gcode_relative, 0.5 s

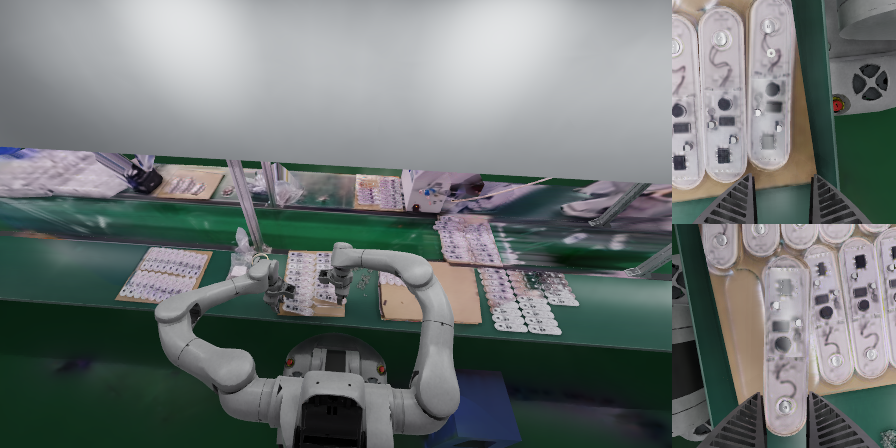R 471 -8 71, -1 -1 -100, 99 -13 0, 34. L 434 275 32, 0 0 -100, -99 13 0, 44. Camera -99 -4 1255, 65 3 -76, 7 -100 2

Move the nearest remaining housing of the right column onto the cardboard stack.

T1 G91 G1 X0.0 Y-71.2 Z1.0 A0.5 B0.0 C1.8 S24.0
T2 G91 G1 X0.0 Y0.0 Z0.0 A0.0 B0.0 C0.0 S45.4
